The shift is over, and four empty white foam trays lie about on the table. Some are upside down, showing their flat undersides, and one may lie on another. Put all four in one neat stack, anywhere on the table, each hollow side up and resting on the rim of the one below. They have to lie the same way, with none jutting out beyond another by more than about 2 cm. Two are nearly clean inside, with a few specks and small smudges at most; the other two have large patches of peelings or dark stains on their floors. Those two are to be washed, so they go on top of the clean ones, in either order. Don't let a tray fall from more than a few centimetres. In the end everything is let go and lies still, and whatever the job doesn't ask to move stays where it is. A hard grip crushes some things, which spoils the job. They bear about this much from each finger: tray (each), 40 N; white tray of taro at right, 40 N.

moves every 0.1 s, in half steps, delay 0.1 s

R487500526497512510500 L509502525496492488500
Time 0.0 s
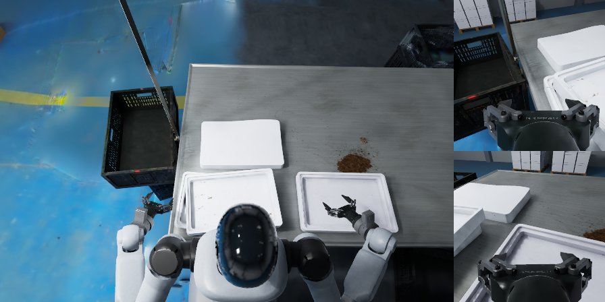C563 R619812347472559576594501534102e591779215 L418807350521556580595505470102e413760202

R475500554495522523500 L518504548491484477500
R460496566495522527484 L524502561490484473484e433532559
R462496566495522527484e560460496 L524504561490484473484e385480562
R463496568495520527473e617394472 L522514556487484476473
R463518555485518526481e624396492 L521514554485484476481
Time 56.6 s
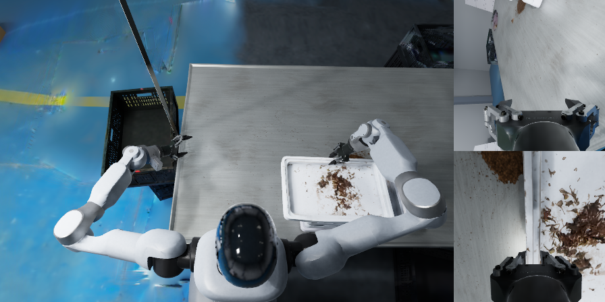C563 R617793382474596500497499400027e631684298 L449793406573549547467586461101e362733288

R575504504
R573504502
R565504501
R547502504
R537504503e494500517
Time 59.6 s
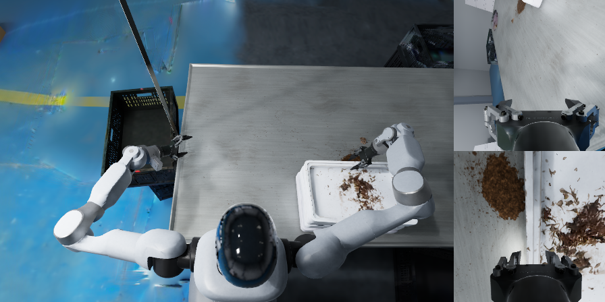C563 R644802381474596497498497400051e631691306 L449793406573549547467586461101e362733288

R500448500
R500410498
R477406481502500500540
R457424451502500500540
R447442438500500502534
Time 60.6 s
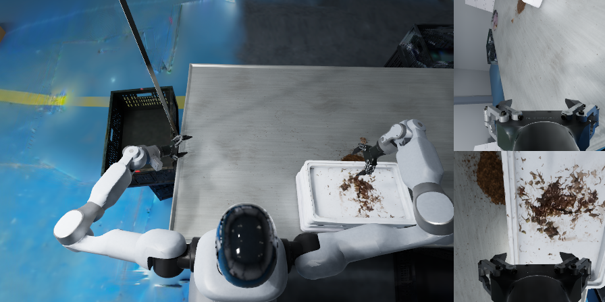C563 R634778369474596497498497400101e633680286 L449793406573549547467586461101e362733288

hold
hold
hold
hold
hold
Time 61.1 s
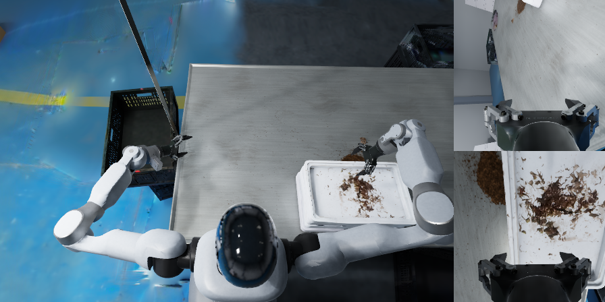C563 R634778369474596497498497400101e633680287 L449793406573549547467586461101e362733288

hold
hold
hold
hold
hold
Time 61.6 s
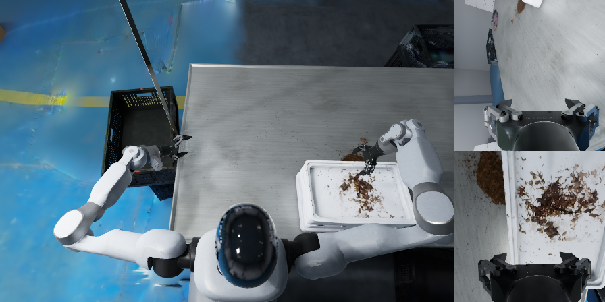C563 R634778369474596497498497400101e633680287 L449793406573549547467586461101e362733288

hold
hold
hold
hold
hold
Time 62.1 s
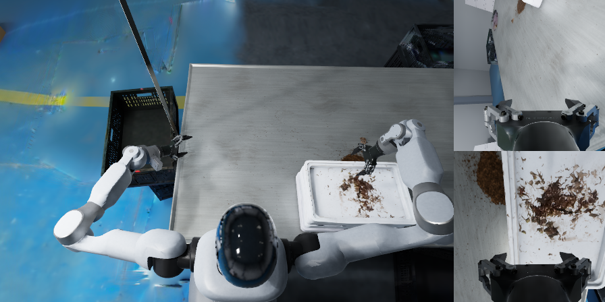C563 R634778369474596497498497400101e633680287 L449793406573549547467586461101e362733288

done
